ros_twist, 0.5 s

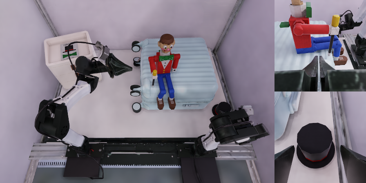R 202 -507 81, 98 1 -18, 1 -100 1, 84. L 303 43 361, 1 -99 16, -100 -1 1, 0. Camera -198 -24 971, 52 4 -85, 1 -100 -4

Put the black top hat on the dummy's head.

right_twist: {linear: {x: 0.000, y: 0.000, z: 0.000}, angular: {x: 0.00, y: 0.00, z: 0.00}}
right_gripper: {position: 0.085}
left_twist: {linear: {x: 0.000, y: 0.000, z: 0.000}, angular: {x: 0.00, y: 0.00, z: 0.00}}
left_gripper: {position: 0.000}
